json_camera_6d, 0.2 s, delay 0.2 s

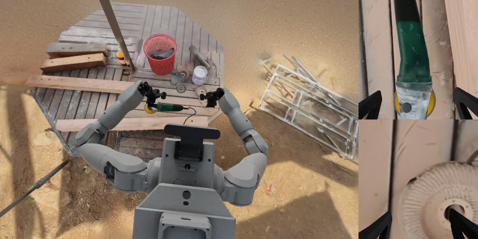R 221 -137 1408, -36 24 90, 0 -97 26, 67. L -156 -126 1260, 33 36 87, -12 93 -33, 84. Camera 1299, 2 -33 -94
{"right": {"position": [0.221, -0.137, 1.408], "rotation": [-0.933, -0.096, -0.348, 0.004, -0.967, 0.256], "gripper": 0.067}, "left": {"position": [-0.156, -0.126, 1.260], "rotation": [0.934, -0.004, -0.357, -0.123, 0.934, -0.335], "gripper": 0.084}}

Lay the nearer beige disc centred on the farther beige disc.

{"right": {"position": [0.220, -0.134, 1.415], "rotation": [-0.935, -0.093, -0.341, 0.002, -0.966, 0.257], "gripper": 0.034}, "left": {"position": [-0.156, -0.126, 1.260], "rotation": [0.934, -0.004, -0.357, -0.124, 0.934, -0.335], "gripper": 0.085}}
